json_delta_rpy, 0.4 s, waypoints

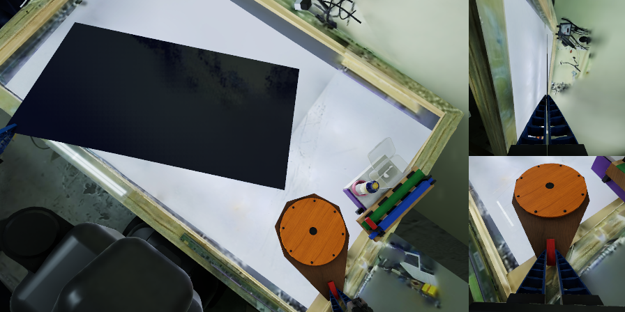R 269 -452 20, 37 50 -78, 80 -59 0, 16. L 98 538 122, 96 5 -27, 26 12 96, 2. Camera 249 -66 927, 18 9 -98, 60 -80 4

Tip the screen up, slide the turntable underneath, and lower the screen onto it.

{"right": {"position": {"x": 23.3, "y": 12.2, "z": 1.9}, "rotation": {"roll": 0.1, "pitch": -0.6, "yaw": 5.0}, "grip": 0.00}, "left": {"position": {"x": 6.1, "y": 2.7, "z": 23.1}, "rotation": {"roll": -0.7, "pitch": 2.1, "yaw": -0.1}, "grip": 0.00}}
